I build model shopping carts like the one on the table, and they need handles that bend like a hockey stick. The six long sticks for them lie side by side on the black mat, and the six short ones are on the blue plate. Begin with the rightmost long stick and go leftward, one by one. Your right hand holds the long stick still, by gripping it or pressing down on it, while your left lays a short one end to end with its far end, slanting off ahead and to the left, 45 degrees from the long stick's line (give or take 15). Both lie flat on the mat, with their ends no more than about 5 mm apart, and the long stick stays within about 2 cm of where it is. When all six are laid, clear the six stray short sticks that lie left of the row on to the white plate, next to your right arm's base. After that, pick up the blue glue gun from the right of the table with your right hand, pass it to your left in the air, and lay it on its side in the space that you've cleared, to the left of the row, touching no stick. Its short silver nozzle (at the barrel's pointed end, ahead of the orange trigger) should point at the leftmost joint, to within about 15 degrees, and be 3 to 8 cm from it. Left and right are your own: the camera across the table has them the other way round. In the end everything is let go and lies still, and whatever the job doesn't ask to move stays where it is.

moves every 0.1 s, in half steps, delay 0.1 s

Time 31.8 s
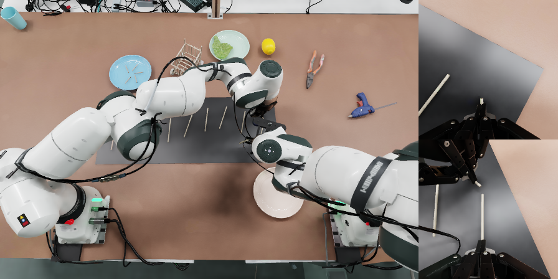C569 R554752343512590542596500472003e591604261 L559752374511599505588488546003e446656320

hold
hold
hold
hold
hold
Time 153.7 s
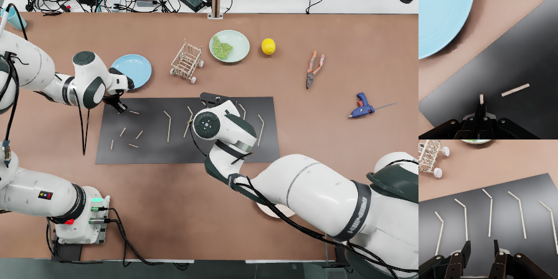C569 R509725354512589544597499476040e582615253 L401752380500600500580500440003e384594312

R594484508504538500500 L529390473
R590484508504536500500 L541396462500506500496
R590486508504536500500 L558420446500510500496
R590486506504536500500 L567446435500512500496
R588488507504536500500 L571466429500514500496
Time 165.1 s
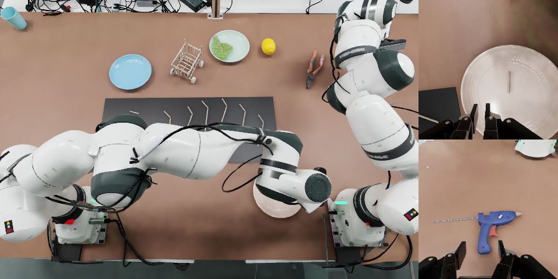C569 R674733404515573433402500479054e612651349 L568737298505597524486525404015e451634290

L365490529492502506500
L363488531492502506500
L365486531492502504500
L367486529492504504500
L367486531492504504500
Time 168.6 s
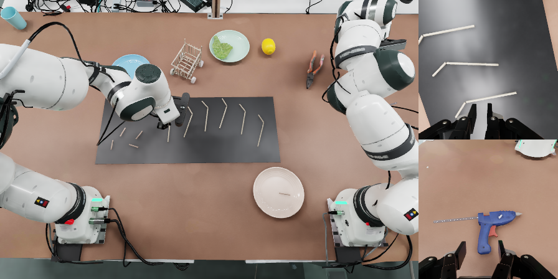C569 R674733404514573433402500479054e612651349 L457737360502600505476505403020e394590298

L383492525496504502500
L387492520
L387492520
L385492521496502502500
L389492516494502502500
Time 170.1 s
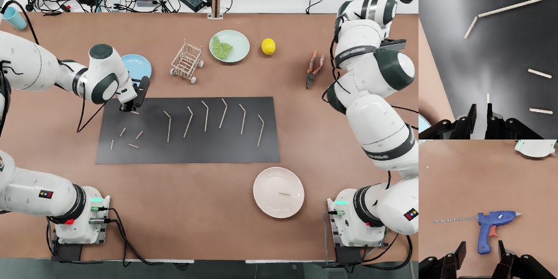C569 R674733404514573433402500479054e612651349 L419744380501600501474502403020e386592306

L478526489
L482524489
L482524489
L482524489
L484524489
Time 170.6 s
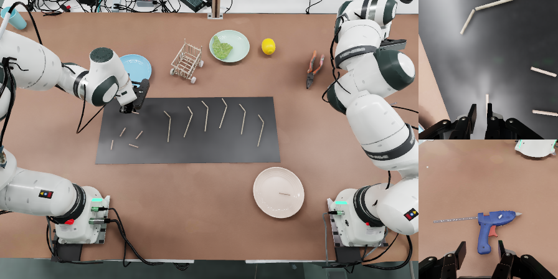C569 R674733404514573433402500479054e612651349 L418748380501600501473501404020e386593310

L484520489
L486514489
L486510489
L486508489
L486506489
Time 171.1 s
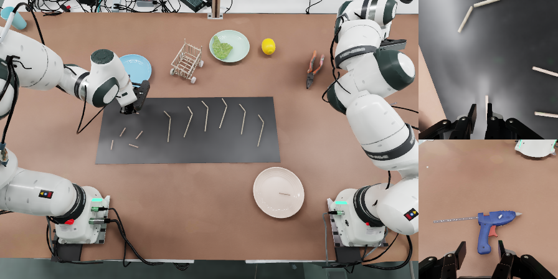C569 R674733404514573433402500479054e612651349 L417749380501600501473501404020e386594311

L484508489
L486506489
L488506488
L492504488
L494500490
L498498494
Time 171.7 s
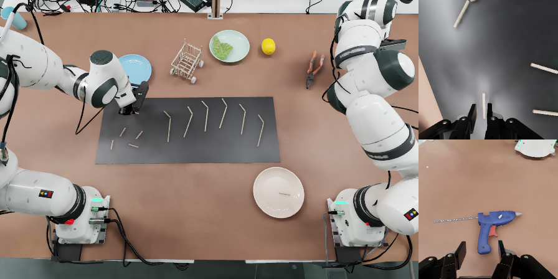C569 R674733404514573433402500479054e612651349 L416751379501600500473500404020e386594312

L500496498
L500494500
L500494500
L500494500
L500494500
L500494500
L500494498
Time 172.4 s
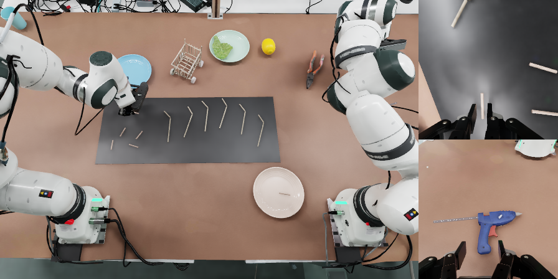C569 R674733404514573433402500479054e612651349 L415751378501600500473500404020e386594312

L500494498
L502494498
L500498498
L500504498
L498510498
L498514498
L498518498
L498520500
L498520500498498502494
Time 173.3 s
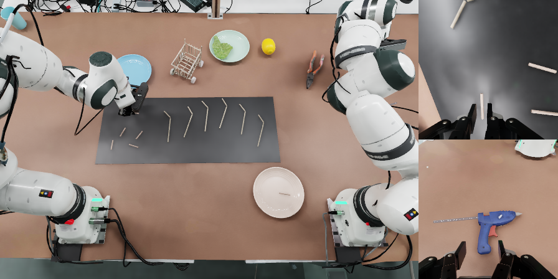C569 R674733404514573433402500479054e612651349 L416751378501600501472501404020e386594312

L500522502498498502494
L500522504498498500495
L500524504
L500524504
L500524504
L500524502
L500522504
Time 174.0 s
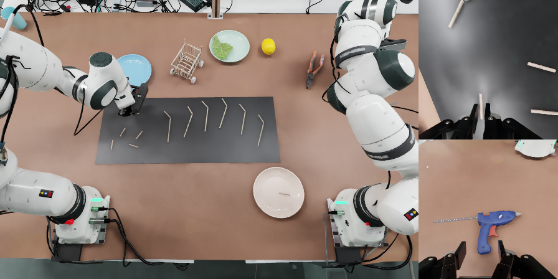C569 R674733404514573433402500479054e612651349 L415751378501600501471501404015e386594312

L500522504
L502516506
L504508508
L504500508
L500500500
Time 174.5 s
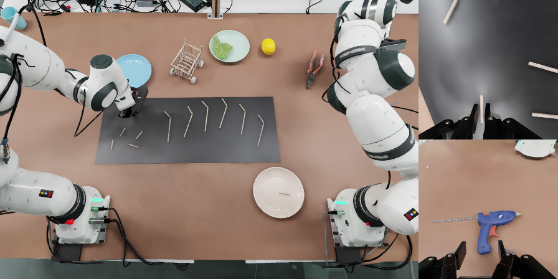C569 R674733404514573433402500479054e612651349 L415754377501600500472500404015e386595314

hold
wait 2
L500500500500500500485
L500500500500500500485
L500500500500500500486
hold
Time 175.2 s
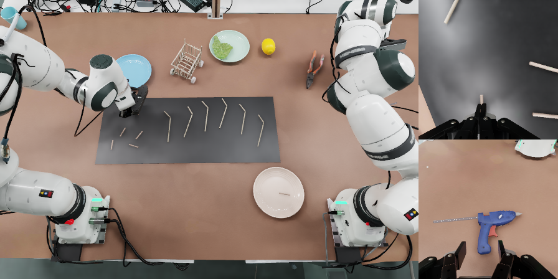C569 R674733404514573433402500479054e612651349 L415754378501600500472500404004e386595314

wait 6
L502460498
L502418498
L523388485
L543362472
L562382456504502500496
L574414445506502498496
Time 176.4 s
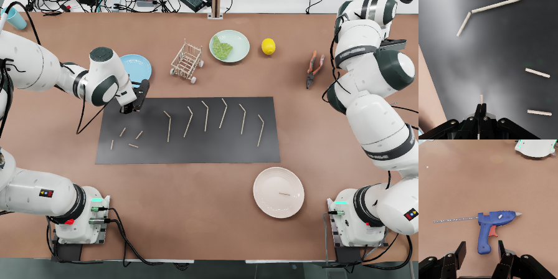C569 R674733404514573433402500479054e612651349 L419744378501600500473500404004e386592307

L574450437506500498496
L575474431504496498496
L577484433504496498496
L576484441506496498496
L578482443508496498496
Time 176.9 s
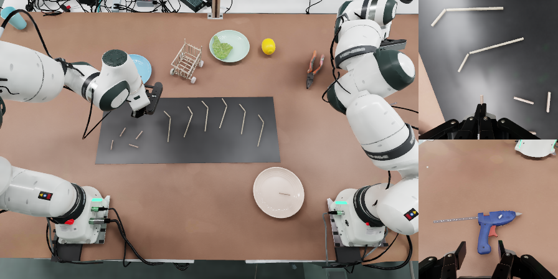C569 R674733404514573433402500479054e612651349 L435737369501600503473503404004e388589297

L576482445508496498496
L572484449508498500496
L572484451510498500496
L574486451510498500496
L574486455508498498496
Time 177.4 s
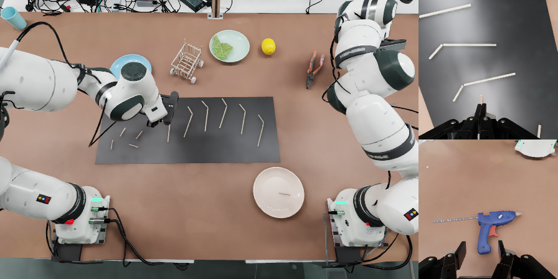C569 R674733404514573433402500479054e612651349 L450737360502600506475506403004e392589295

L580488455508498498496
L584490457508498498496
L585492461506498498496
L590496458504498498496
L592498458504498498496
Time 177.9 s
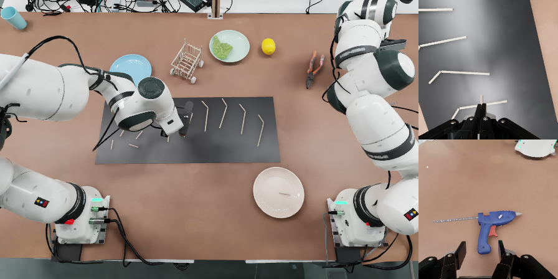C569 R674733404514573433402500479054e612651349 L464735351503599511476512404004e395589294

L591500460
L590500458504498500496
L590498458
L587498461504498502496
L588496458
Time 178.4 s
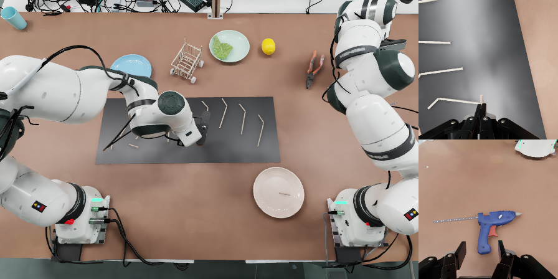C569 R674733404514573433402500479054e612651349 L482736342505599515478516404004e400592297

L590496458504496502496
L587496461
L589496460504496502496
L591496460504498502496
L589498460506498502496
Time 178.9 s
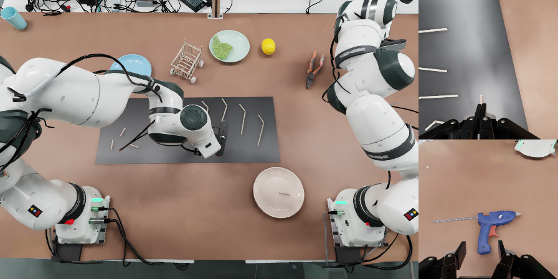C569 R674733404514573433402500479054e612651349 L495736335505598518479518404004e407594300

L591498460506498502496
L591498460506496502496
L589496464506496502496
L591496464506496502496
L593496464506496502496
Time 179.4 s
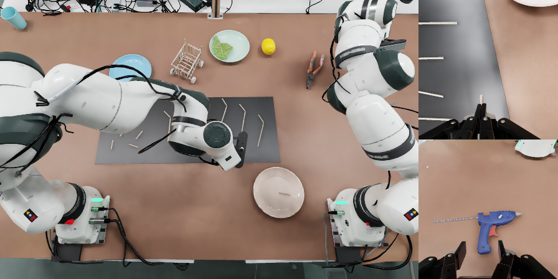C569 R674733404514573433402500479054e612651349 L511736326506598521481522404004e415599301

L591496464506498502496
L593496462506498502496
L593496462506496502496
L591494464506496502496
L593494462506496502496
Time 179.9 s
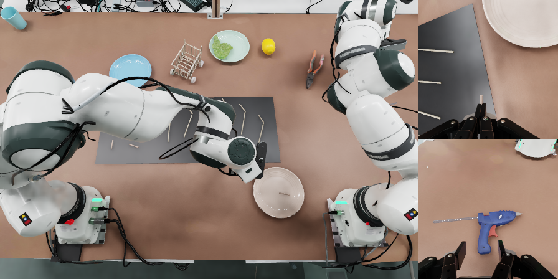C569 R674733404514573433402500479054e612651349 L526736319506597524482525405004e425605301

L597494460506498502496
L593494460506498502496
L595494460506496502496
L596492458506496502496
L595492460506496502496
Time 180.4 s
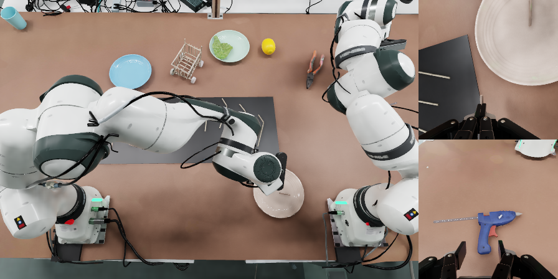C569 R674733404514573433402500479054e612651349 L541736311505596528484528405004e435614299

L596492458506496500496
L598492458506496500496
L596492458506496500496
L596492456506496500496
L598494454506496500496
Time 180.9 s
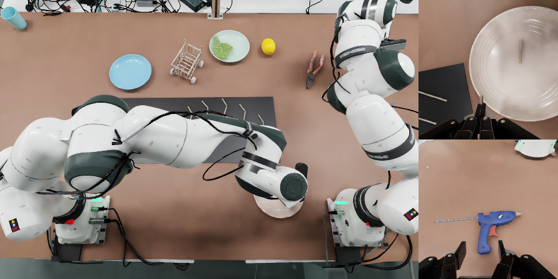C569 R674733404514573433402500479054e612651349 L557737303505595532485532406004e445625294

L596496456506498502496
L587508461
L575516467
L563520473
L551518482500502502496
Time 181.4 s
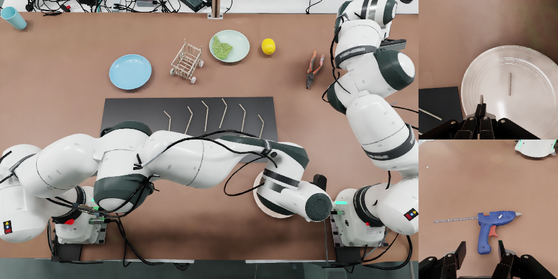C569 R674733404514573433402500479054e612651349 L571739296505593535488536407004e454640286

L541510486
L532500489
L522496491
L514496491
L508498494498504502496
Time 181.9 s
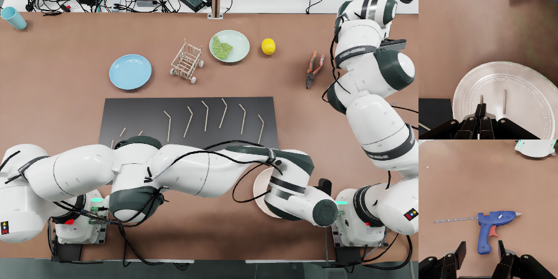C569 R674733404514573433402500479054e612651349 L576745294505593536489536407004e457651282

L506496494498504504496
L506496494498506504496
L506496494498506502496
L506494492498506502496
L506490492498506502496
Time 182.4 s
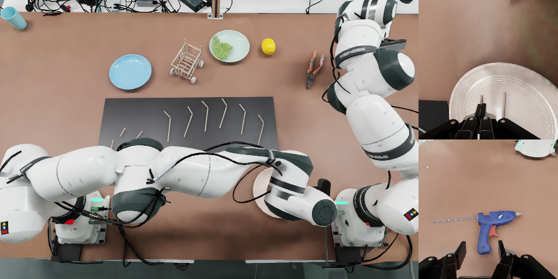C569 R674733404514573433402500479054e612651349 L576747295505593536490536407004e458654282

L508486492498506502496
L508482492498506502496
L508482492498506502496
L508482492498506502496
L506486492
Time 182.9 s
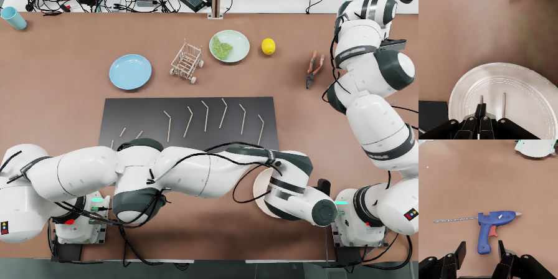C569 R674733404514573433402500479054e612651349 L577747295505593536489536408004e458654282

L502492492
L498498494
L498502494
L496504496
L498502496
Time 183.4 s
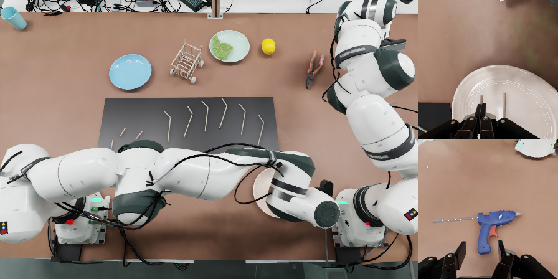C569 R674733404514573433402500479054e612651349 L578745294505593537486537408004e458655281

L498500496
hold
hold
hold
hold
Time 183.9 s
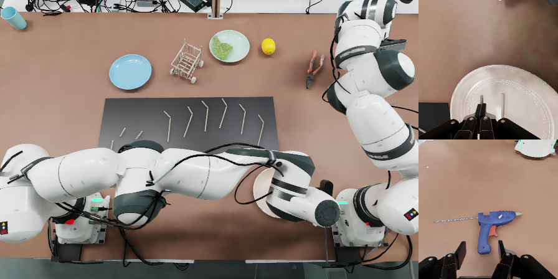C569 R674733404514573433402500479054e612651349 L577746294505593535487536407004e458655281

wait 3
L498508500
L498518500
L496524498
L498530498
L500526498
L502522498
L506516498
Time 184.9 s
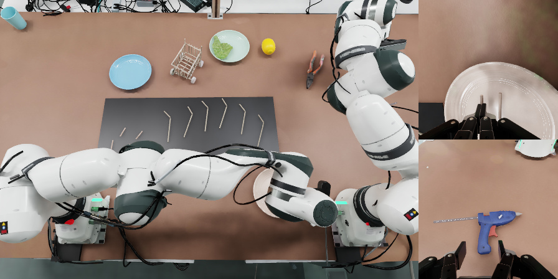C569 R674733404514573433402500479054e612651349 L576749293503594535486535407004e458656281

L508512500
L510508500500500496514
L510506500500500494512
L510504500500500494512
L510504500
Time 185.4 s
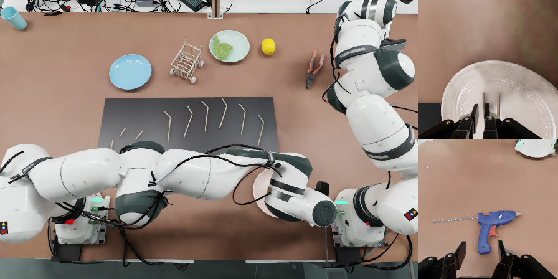C569 R674733404514573433402500479054e612651349 L576750293503594535486535407015e458657281

L508504500
L506506500
L502506500
L500504500
hold
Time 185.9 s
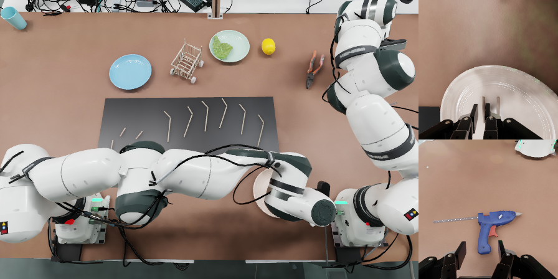C569 R674733404514573433402500479054e612651349 L577751293505594534486534407015e458657281

hold
L498498504
L496456506
L494416506
L469404515500496500500
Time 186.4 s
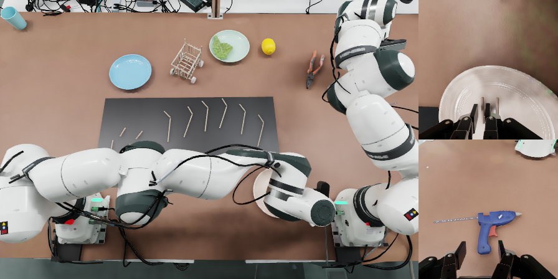C569 R674733404514573433402500479054e612651349 L577750293505594534487534407015e458656282

L437406521498490502500
L417426521496488504500
L397454522494486504500
L387474522492484502500
L383488521492482502500
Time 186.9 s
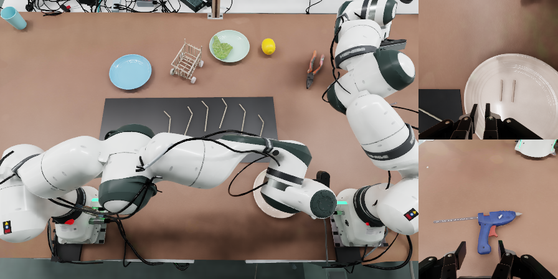C569 R674733404514573433402500479054e612651349 L571738298505594534494535406015e454640287

L379492521492482500500
L379488519492480500500
L385484517492482500500
L385482519492482500500
L387480518494480498500
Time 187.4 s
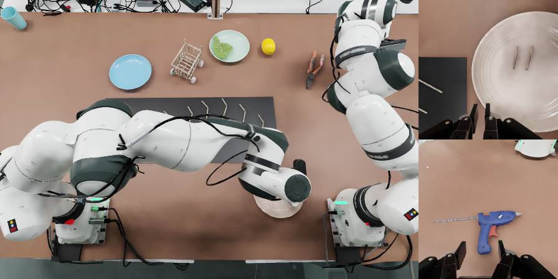C569 R674733404514573433402500479054e612651349 L554739304502595531506531405015e445624294

L391480518494480498500
L391480518494480498500
L391480518492480498500
L397480518494482496500
L397478520494482496500
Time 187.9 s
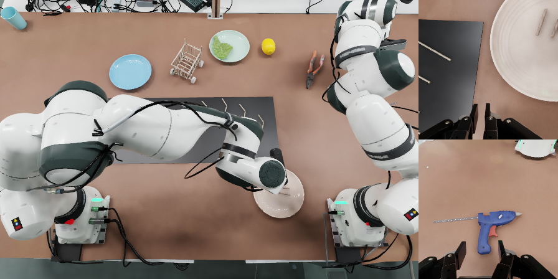C569 R674733404514573433402500479054e612651349 L536739310499596528518528406015e435613297

L397478520494480496500
L401478518494480496500
L401478520494480496500
L401478520494480496500
L405478520494482496500
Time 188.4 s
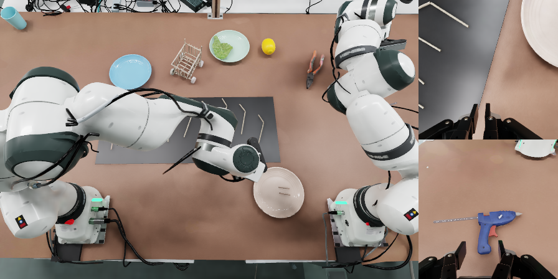C569 R674733404514573433402500479054e612651349 L519739316497597524531524408015e425604298

L405476522494482496500
L403476522496480496500
L407476522496482494500
L407476522496482494505
L407476524496480494505
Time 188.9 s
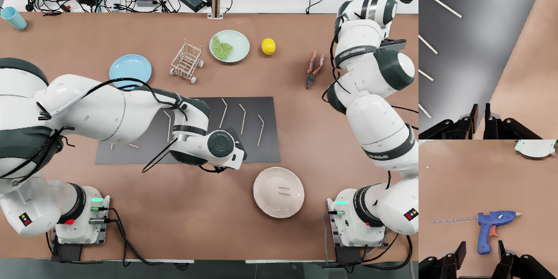C569 R674733404514573433402500479054e612651349 L502739321496598519542519412015e415598297

L409476524498482496505
L409476528498482496500
L409476528498484496500
L413476529496484494500
L411474532496486494500
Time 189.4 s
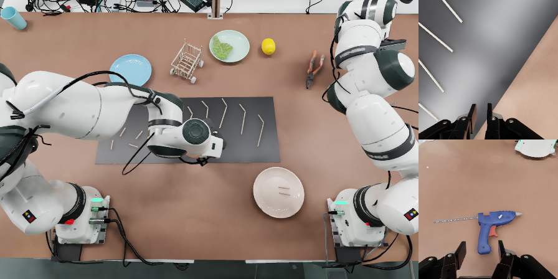C569 R674733404514573433402500479054e612651349 L485739326495599516555516418020e406593294

L409474534498486494500
L413474533498488496500
L413476533498488496500
L413476533498488494500
L415476533498488494500
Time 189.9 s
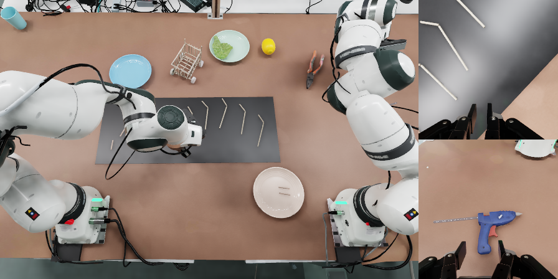C569 R674733404514573433402500479054e612651349 L468739332494599511566512426020e398589290

L413478533498488494500
L411476534498486494500
L417476533500488494500
L415476535500488494500
L415478535500488494500
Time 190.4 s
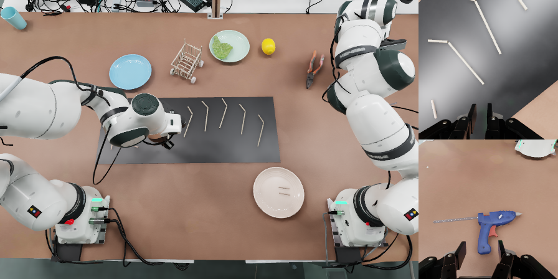C569 R674733404514573433402500479054e612651349 L451739337495600507575508435020e391587285

L417478533498488494500
L417478535498488494500
L415478535498488494500
L419478535500488494500
L417478535500488494500
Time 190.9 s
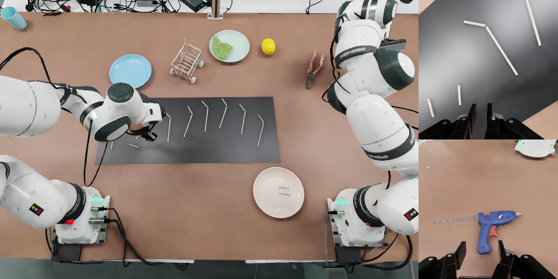C569 R674733404514573433402500479054e612651349 L433739344496600503584505445020e385586282

L417478535498486494500
L421480533498488494500
L419486533498488494500
L419492533498488494500
L423498533498488494500
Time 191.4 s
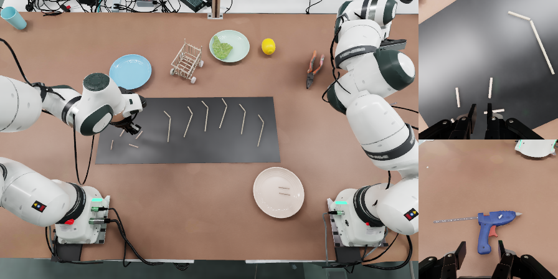C569 R674733404514573433402500479054e612651349 L418739349497600501589503455020e381586282

L439512528498494494500
L459526524
L475536519
L485540517
L489540516
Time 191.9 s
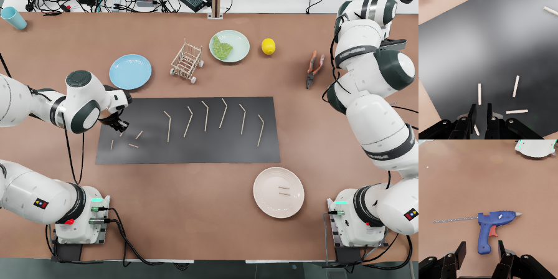C569 R674733404514573433402500479054e612651349 L407742352499600500592501461020e380586284

L493532516
L497526518
L499522518
L503520520
L503518520
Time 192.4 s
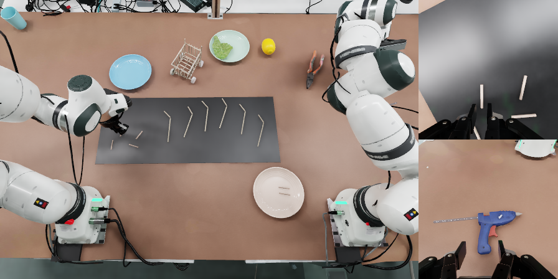C569 R674733404514573433402500479054e612651349 L405748352500600500592500461020e382587291

L503518520
L503518520
L505514520
L505510522
L505506522
